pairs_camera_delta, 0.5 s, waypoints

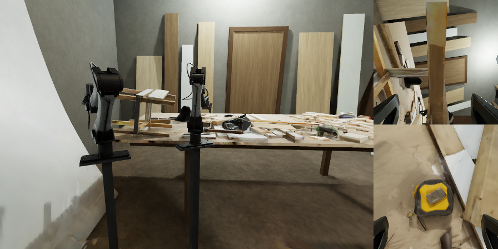R 142 -106 1514, 26 64 73, 93 5 -37, 98. L -466 -154 1104, 5 -29 95, 11 -95 -30, 74. Camera 333, 1 -98 -20

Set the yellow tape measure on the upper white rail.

R: position x=+16 y=+84 z=+58 rotation rx=+10.1 ry=-0.7 rz=-2.2 grip=+1 | L: position x=+0 y=+0 z=+0 rotation rx=+0.1 ry=+0.0 rz=+0.1 grip=+1
